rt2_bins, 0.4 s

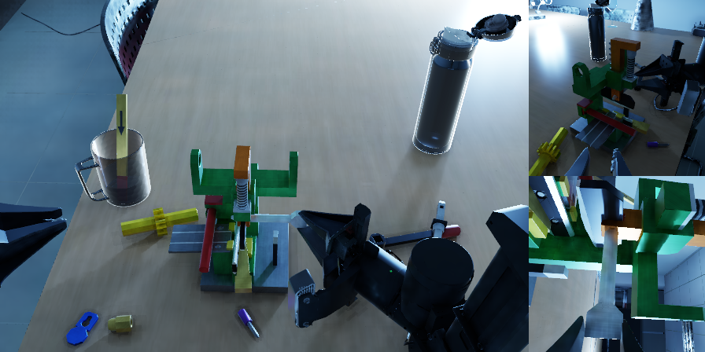R 429 -75 99, 69 72 2, -3 0 100, 22. L 327 194 195, 54 -84 -12, -84 -53 -5, 15. Camera -58 -41 600, 75 3 -65, 5 -100 0

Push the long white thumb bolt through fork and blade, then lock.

0 129 126 128 128 130 128 152 128 128 128 128 128 128 214
